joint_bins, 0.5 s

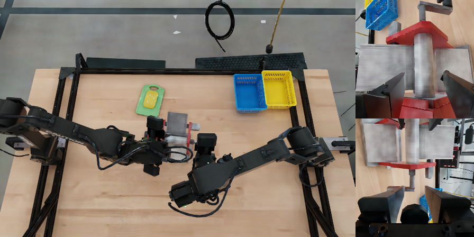R joints 19 125 104 -83 50 -152, -1 -59 141, 78 10 -62, 62 -7 78, 35. L joints -10 95 61 -19 -34 20, 18 44 141, 45 -59 -67, -79 9 -61, 39. Camera -297 2 1028, 41 1 -91, 1 -100 -1

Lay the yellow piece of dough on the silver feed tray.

130 126 135 120 128 130 114 127 124 135 117 127 127 128
